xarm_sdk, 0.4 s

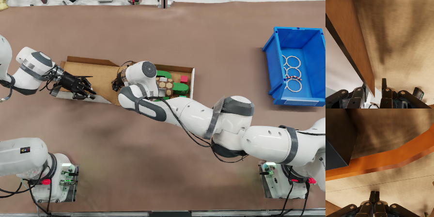R 442 284 19, 24 59 -77, -93 38 0, 1. L 360 378 41, -23 -72 -66, 97 -11 -22, 21. Camera -96 21 1036, 36 0 -93, -1 -100 0
right.set_servo_cartesian([442.1, 283.7, 18.6, 179.9, 39.9, -112.4])
right.set_gripper_position(7)
left.set_servo_cartesian([360.4, 378.0, 40.5, -161.7, 46.3, 96.8])
left.set_gripper_position(212)

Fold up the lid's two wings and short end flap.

right.set_servo_cartesian([438.2, 277.9, 6.0, 180.0, 38.2, -111.8])
right.set_gripper_position(2)
left.set_servo_cartesian([365.0, 381.5, 42.1, -158.9, 44.8, 98.7])
left.set_gripper_position(217)
